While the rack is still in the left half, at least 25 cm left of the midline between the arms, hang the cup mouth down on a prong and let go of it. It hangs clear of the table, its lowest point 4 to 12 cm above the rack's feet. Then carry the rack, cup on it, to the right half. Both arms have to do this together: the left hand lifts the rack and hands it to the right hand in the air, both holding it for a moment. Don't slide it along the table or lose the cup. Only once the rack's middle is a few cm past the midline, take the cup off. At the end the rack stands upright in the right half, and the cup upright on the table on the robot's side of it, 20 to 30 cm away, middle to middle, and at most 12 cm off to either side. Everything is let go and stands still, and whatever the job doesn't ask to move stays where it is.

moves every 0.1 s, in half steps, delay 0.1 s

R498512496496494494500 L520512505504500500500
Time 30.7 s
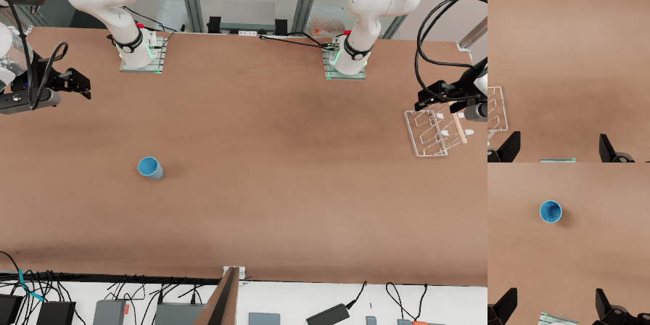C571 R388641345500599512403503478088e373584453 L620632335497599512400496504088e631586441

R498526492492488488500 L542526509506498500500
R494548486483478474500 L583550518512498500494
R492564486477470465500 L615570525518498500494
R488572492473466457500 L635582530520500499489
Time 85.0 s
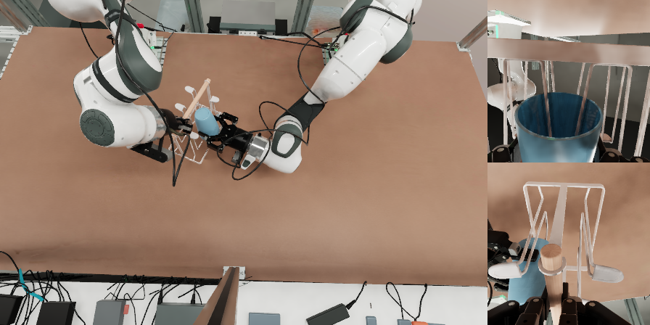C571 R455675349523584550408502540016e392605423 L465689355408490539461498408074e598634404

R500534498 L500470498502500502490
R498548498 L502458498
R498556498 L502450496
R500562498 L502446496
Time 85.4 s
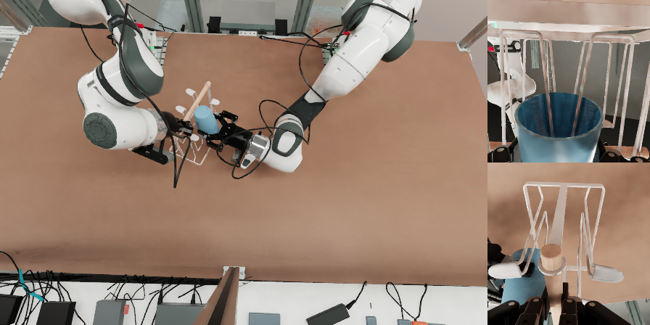C571 R454679349523584549408502540016e392605423 L465685355409489539461497408074e599632404

R500564498 L502444496506500502490
R502564496 L502444496508500502490
R502566496 L502444494508500502490
R495560478 L536456485512502498490
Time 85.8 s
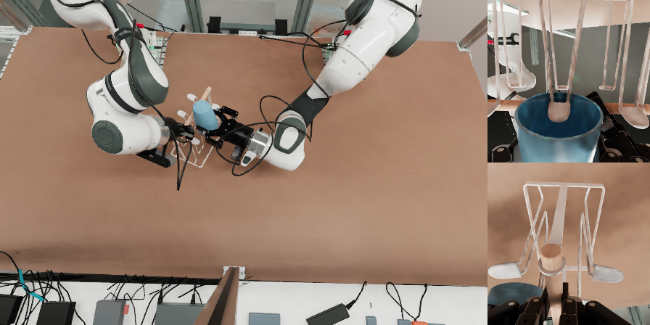C571 R454688349523584549408502540016e393606422 L466676355409488539461496408074e601627405

R489552462502502498490 L569466478516502496490
R485548448 L578480490502502500490
R482544438504504498490 L576492508486502504490
R486540432506506496490 L551506537462502511490
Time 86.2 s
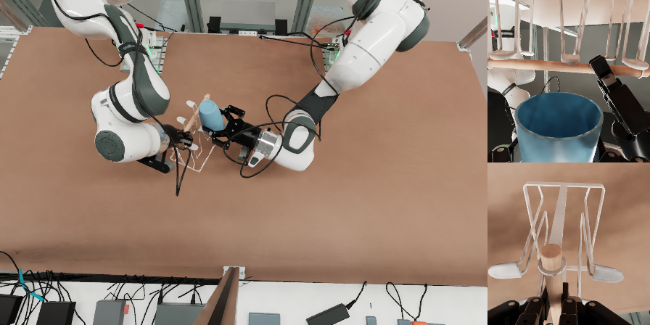C571 R450695346523584549409501541016e393609420 L474672351408487537463497407074e604623406

R486540430506506496490 L528518561444502516490
R490542438508504494490 L512522574434504518490
R493542446508504494490 L508524576431504520490
R501546460508502494490 L508524572429502520490
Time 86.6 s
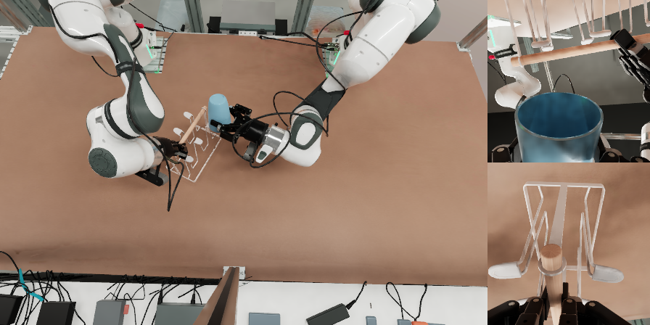C571 R446701337524584548410501544016e393616414 L478675359409490539466466412074e607618408

R507550474508500494490 L506524570427500520490
R512550486508500492490 L506524568426498518490
R514550492508500492490 L504524566426498518490
R514542492506500492490 L504522566426498518490
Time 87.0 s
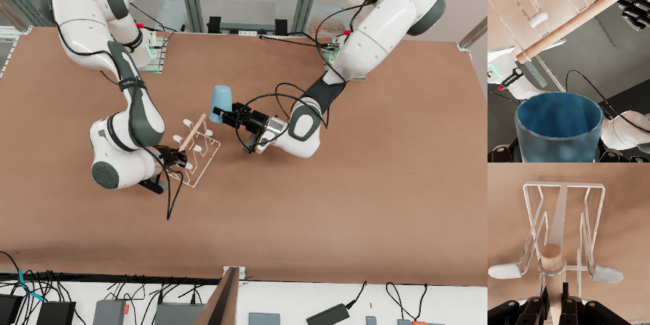C571 R446708335524583550410500544016e393621410 L479679369409494541474432431074e608613411

R512536490504502494490 L502520564424498518490
R514526488502502494490 L502520562427498520490
R514518488502502494490 L500516560427496520490
R514512490502502492490 L498516556429496522490
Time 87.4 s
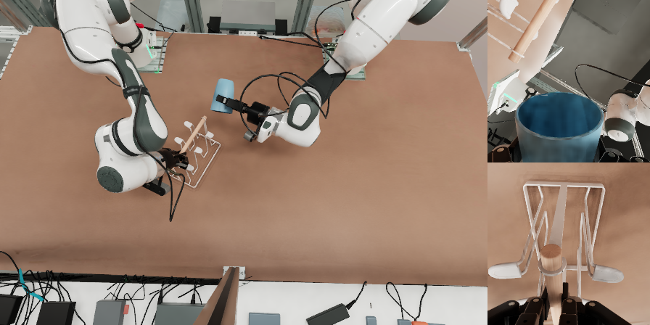C571 R446712335524583550410500544016e393623409 L480683378409499541482411459074e608609415

R514508492502502492490 L493514552429496524490
R514508492504502494490 L485518546429496524490
R512508494504502494490 L479522541429498524490
R512508494504502494526 L467530535429500524490
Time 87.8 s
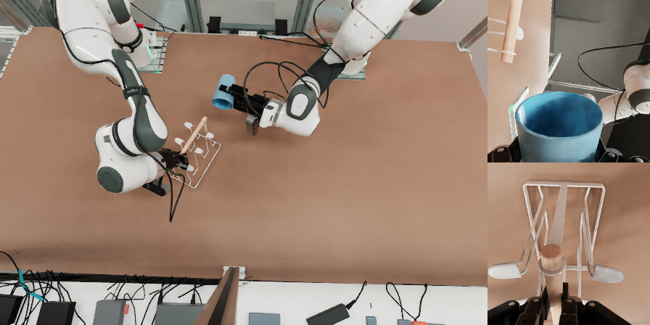C571 R446712335525583550410500544016e393624409 L480689389408504539496400501074e607605419

R510508494504500494526 L459534529429504524490
R506506494502500496526 L451538523429506524490
R500504496502498498516 L444542518431506524490
R498506498 L440548514431506526490
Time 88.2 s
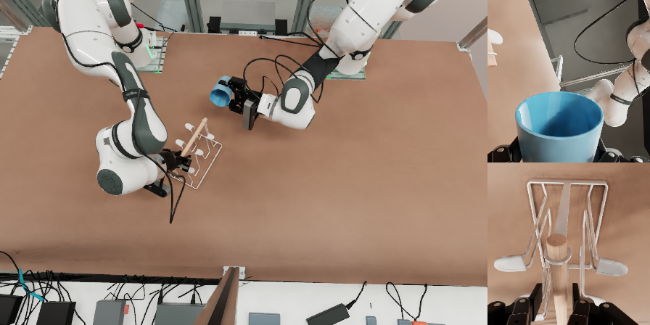C571 R448712334527582550411502545040e393625408 L477695394409509540505406534074e605605421

R498506500 L436554512431506526490
R498506500 L432556510431506526490
R500502502 L428556506433506526490
R498486500 L424554504433508528490
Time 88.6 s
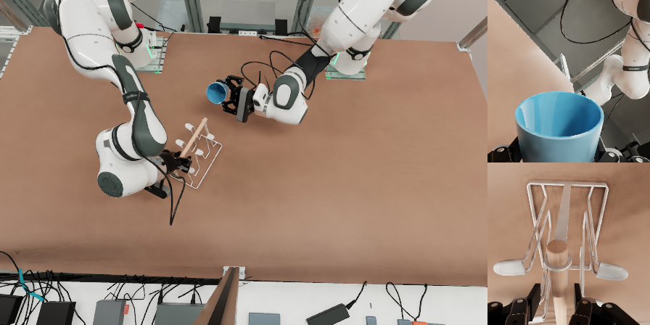C571 R447713334527582551410502544042e393627408 L473703400409515539517427567074e601607421

R498472500 L424554504433508528490
R496448496 L422556502431508528490
R494430494 L422558502431506528490
R494416492500502502520 L424562502437506526490
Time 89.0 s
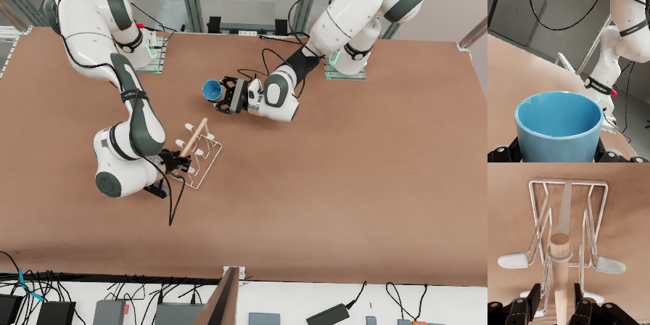C571 R447709333527581552410503543042e393627407 L466713405409520538529464589074e595611420

R494408490500504502520 L428566500441504524490
R494412492500506504539 L436574494455504519490
R496420492500508504526 L442582490464502517490
R498440494500508504527 L451584481480500513490
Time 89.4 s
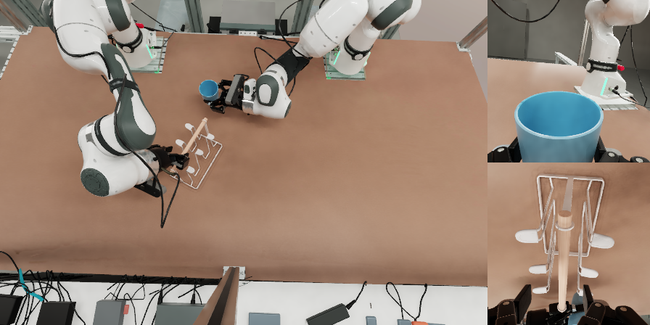C571 R446697332527581552409504542067e392627407 L462721409409522536534490593074e591616419

R498458496500508504516 L457586475490498510490
R500476498500506504506 L461574473496496506490
R500488500502506504500 L461562473498496506490e458568491
R500494502502506504500 L461542477500496506490
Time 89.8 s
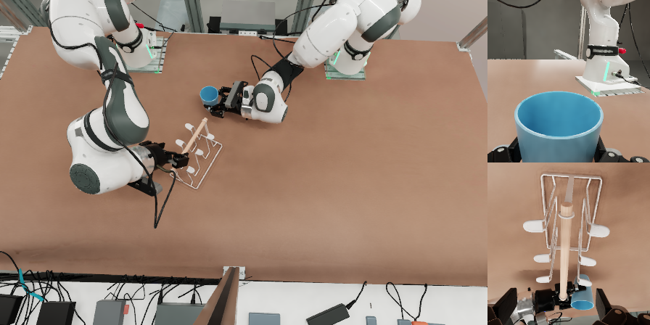C571 R446691331527582551409504542089e392627407 L461733409409523535535497594074e587623416

R502498500502508504500 L461526481500498506490
R502498498502508504500 L462512485502498508490
R502498498502508504500 L466504485502498508490
R502498498500506504500 L468502483502498508490
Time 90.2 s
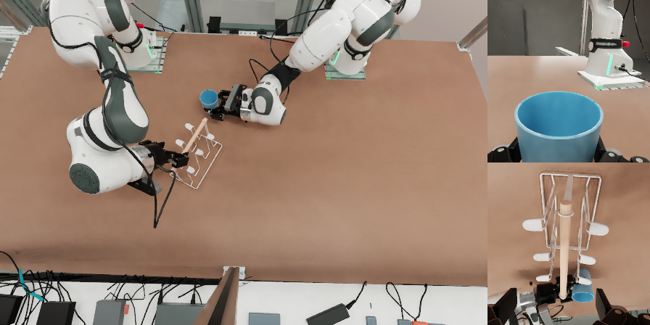C571 R446691331527581551410503543089e392627407 L460737408409523534535497594074e585626416

R500500500 L470502483502498508490
L470502485502498508490
L470504485502500508490
L472504487500500508490
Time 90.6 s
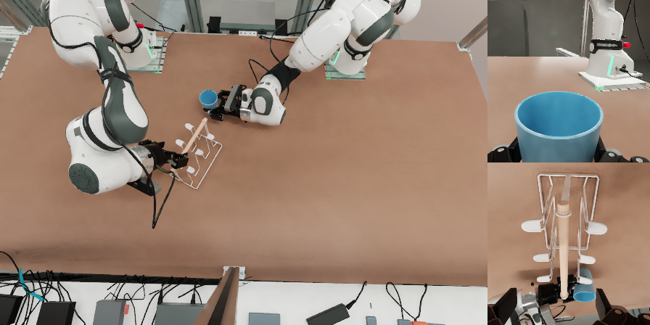C571 R446691331527581551410502544089e392627407 L460737408409523534534497594074e584627416

L476502487
L482498489
L492496490
L500498494
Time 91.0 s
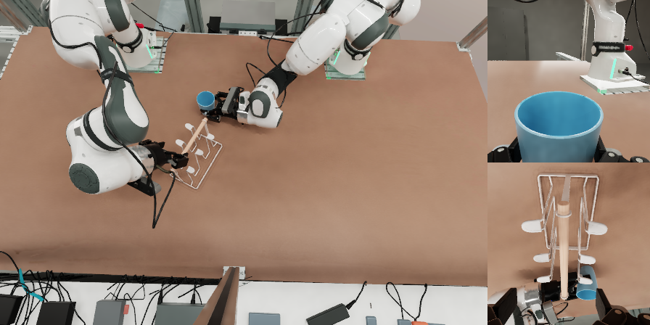C571 R446691331527582551410502544089e392627407 L456738406408519534534498594074e582630416

L504498498
L504498502
R498496502 L504498502
R498496502 L504498502
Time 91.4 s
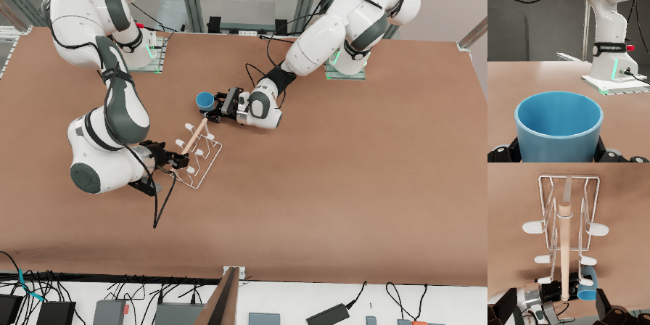C571 R446691331527582551411502545089e392627407 L456738406408519534534498594074e582631416

R498496502 L504498502
R498496502 L504498502
L504498502
L504498502
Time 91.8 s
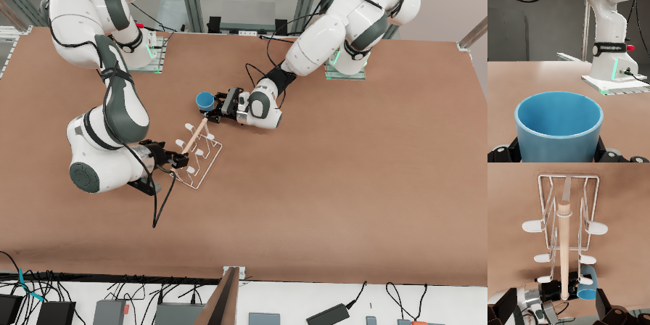C571 R446690331527582551411502545089e392626407 L456738406408519534534498594074e582631416

L504498502
L504498502
L504498502
L504498502
L504498502
L504498502
L504498502500500498514
L504498502500500498514
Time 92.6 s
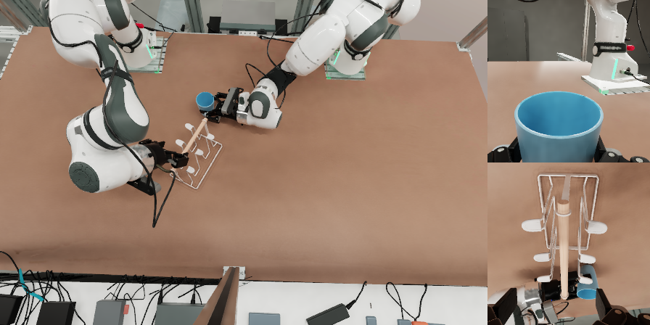C571 R446690331527582551411502545089e392626407 L456738406408519534534498594074e582631416

L504498502500500498514
L504498500500500498511
hold
hold
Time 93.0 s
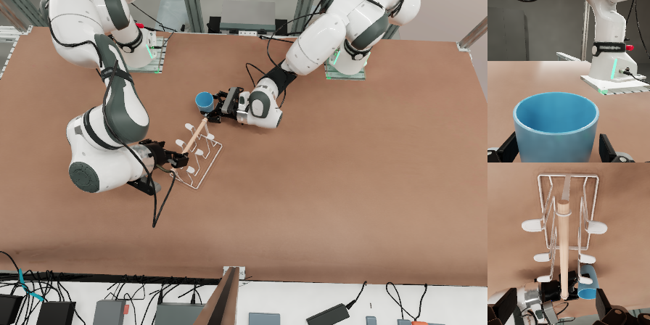C571 R446690331527582551411502545089e392626407 L456738406408520534534498594088e582630416

hold
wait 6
L506500498
L514500496
L538500487
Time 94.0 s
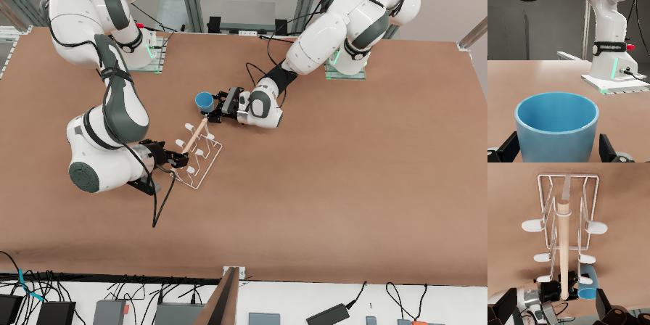C571 R446690331527582551411502545089e392626407 L457738406408520534534498594088e583630416

L557500478
L575490474
L585480474498504506500
L591462477498506506500e540448503
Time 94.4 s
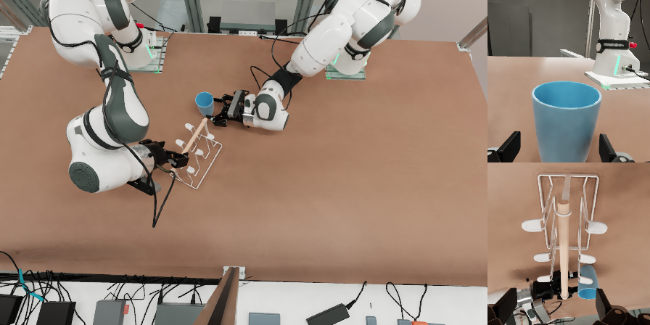C571 R446690331527582551411502545089e392626407 L465738400408521532532496595088e587627414

L592448481498506506500e540438511
L576448492496506504500
L558452502496506502500
L534464511498508502500
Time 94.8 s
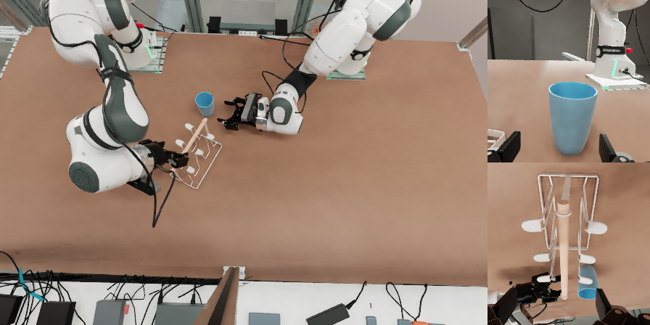C571 R446690331527582551411502545089e392626407 L476734395407520531531497595088e591621414

L516478516498508502500
L506488516500508504500
L502494514500506504500
L500496512500506504500
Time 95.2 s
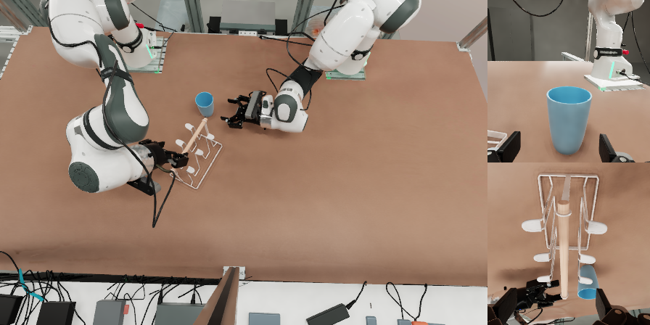C571 R446690331527582551411502545089e392626407 L479731396407521531532498595088e593617416

L500494510500506504500
L500496508500506502500
hold
hold
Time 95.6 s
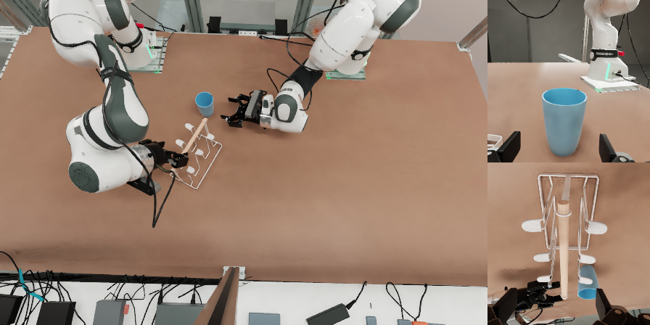C571 R446690331527582551411502545089e392626407 L479730397408520534534498594088e593617416

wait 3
L498500498
L496500498
L496500498
L496500496
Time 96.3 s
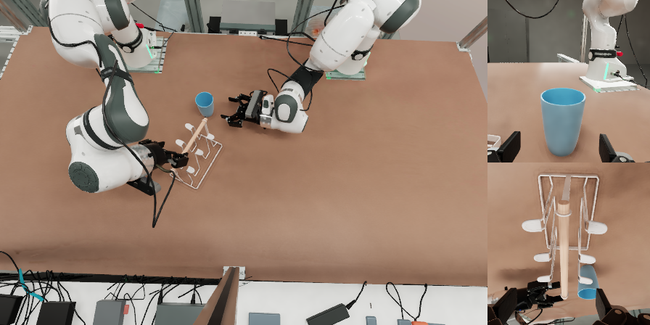C571 R446690331527582551411502545089e392626407 L479730397408519534535498594088e593617416

L496500496
hold
hold
hold
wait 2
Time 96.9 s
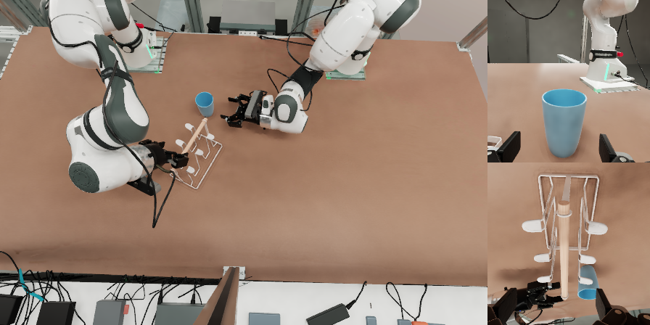C571 R446691331527582551411502545089e392626407 L479730397408519534534498594088e593617416

hold
hold
hold
hold
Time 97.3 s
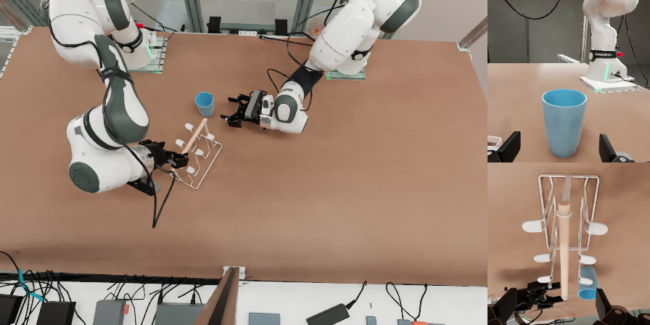C571 R446691331527582551411502545089e392626407 L479730397408519534535498594088e593617416

hold
hold
hold
hold
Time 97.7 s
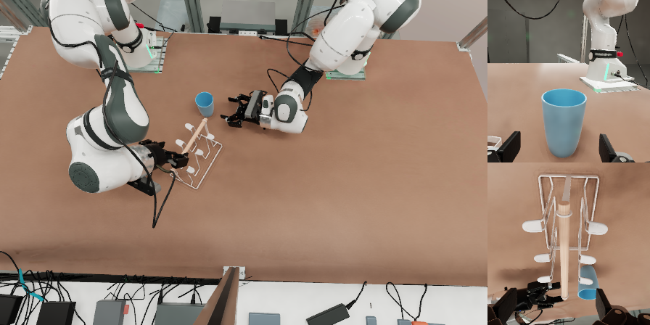C571 R446691331527582551411502545089e392626407 L479730397408519534535498594088e593617416

hold
hold
hold
hold
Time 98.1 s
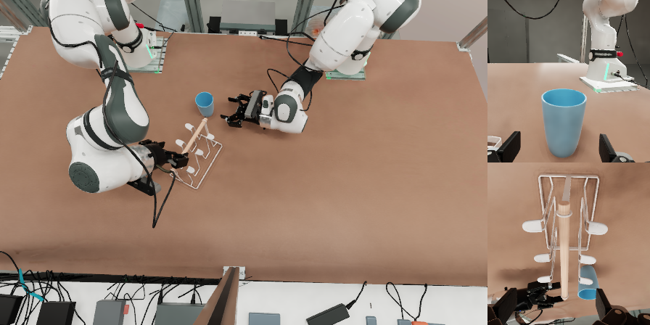C571 R446691331527582551411502545089e392626407 L479730397408519534535498594088e593617416

done
